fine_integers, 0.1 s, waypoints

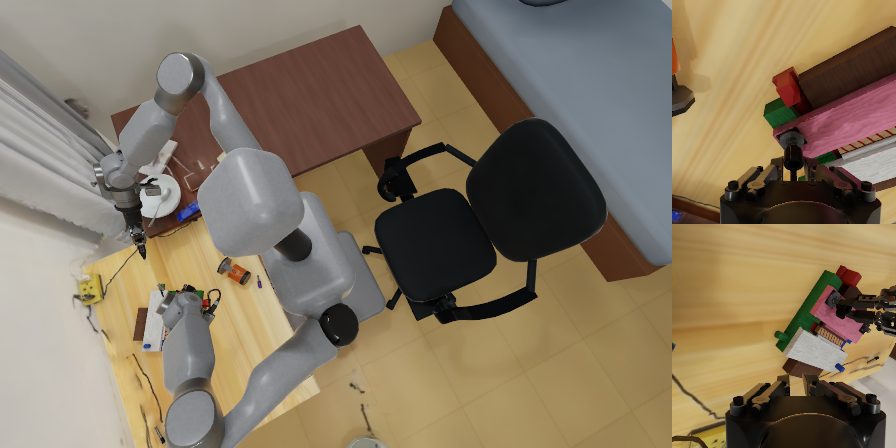R 467 -269 131, 34 61 -72, -26 79 55, 14. L 416 -117 52, 28 -40 -87, 81 58 -1, 21. Camera -7 210 1188, -13 -28 -95, -90 43 0
46666,-26916,13121,-1885,25724,8745,1438,41641,-11724,5205,12224,23766,-3258,2096

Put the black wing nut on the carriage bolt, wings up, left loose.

46747,-26941,13155,-1937,25707,8760,1348,41328,-11504,5295,12242,23767,-3254,0
